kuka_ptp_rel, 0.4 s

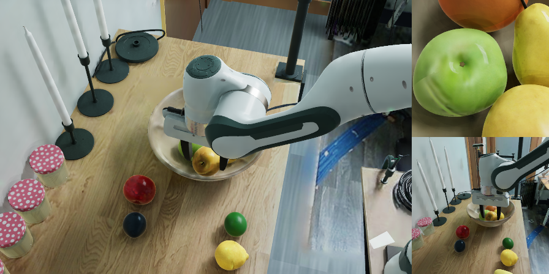R joints -20 6 8 -115 -2 122 135, 565 -120 103, -1 0 -100, -98 18 1, 79. Camera 455 521 1087, 10 -59 -80, -99 -16 0

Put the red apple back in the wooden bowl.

PTP_REL {A1 0.98, A2 0.67, A3 1.07, A4 9.07, A5 0.28, A6 -8.25, A7 -14.46}
GRIP(79.8)
